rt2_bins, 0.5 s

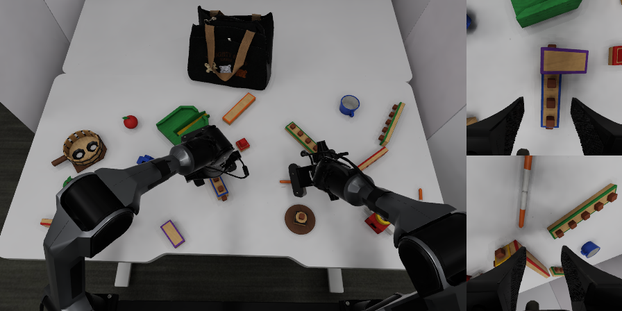R 348 -244 77, 45 -24 -86, 89 24 40, 46. L 331 55 68, 14 8 -99, 46 -89 0, 61. Camera -3 -9 848, 44 1 -90, 3 -100 0

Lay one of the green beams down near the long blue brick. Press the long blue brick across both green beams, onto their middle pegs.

0 156 113 127 160 120 64 141 128 128 128 128 128 128 101
